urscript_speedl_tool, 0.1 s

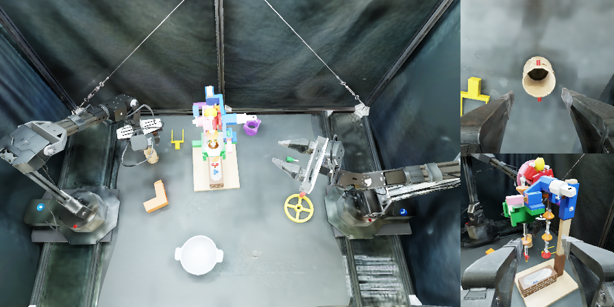R 141 689 329, -92 0 39, 39 -3 92, 43. L -291 968 483, 7 97 -24, -95 0 -30, 54. Camera 1043, 1 90 43, 100 -2 0

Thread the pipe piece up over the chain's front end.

speedl(in_tool([0.009, 0.004, -0.005, -0.02, 0.03, -0.02]), a=5) # right
rq_move(72) # right
speedl(in_tool([0.002, -0.003, -0.001, 0.00, 0.00, 0.00]), a=5) # left
rq_move(23) # left
